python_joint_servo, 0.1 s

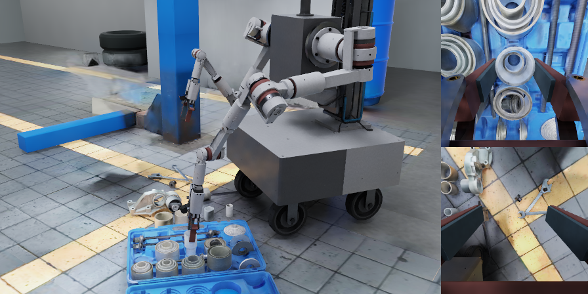R joints 113 -72 -80 -118 21 126 2, 396 -402 360, 28 1 -96, -1 -100 -1, 78. L joints 4 79 54 -78 -88 32 -65, 553 234 112, 14 -2 -99, -16 -99 -1, 46. Camera 935 1620 980, -32 -88 -34, -94 34 0
right.servo_j([1.977, -1.263, -1.404, -2.062, 0.361, 2.205, 0.031])
right.gripper.move(0.078)
left.servo_j([0.063, 1.384, 0.950, -1.366, -1.528, 0.551, -1.139])
left.gripper.move(0.046)

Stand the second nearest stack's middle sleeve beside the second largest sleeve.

left.servo_j([0.031, 1.374, 0.946, -1.403, -1.524, 0.563, -1.155])
left.gripper.move(0.036)
